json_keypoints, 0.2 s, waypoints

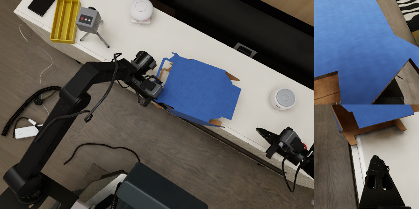R 491 -216 116, 19 89 -41, 98 -20 1, 0. L 414 84 44, -13 -93 -34, -99 13 1, 2. Camera 277 43 869, 15 9 -98, 51 -86 0
{"right": {"points": [468.0, -323.2, 164.6, 481.1, -214.0, 115.7, 500.7, -218.0, 115.9]}, "left": {"points": [429.7, 195.5, 85.1, 403.1, 85.3, 44.0, 425.3, 82.3, 43.9]}}

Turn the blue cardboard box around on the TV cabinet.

{"right": {"points": [468.1, -323.3, 164.5, 481.2, -214.0, 115.7, 500.7, -218.0, 115.9]}, "left": {"points": [432.7, 204.8, 89.2, 407.3, 94.3, 48.6, 427.1, 91.5, 48.8]}}
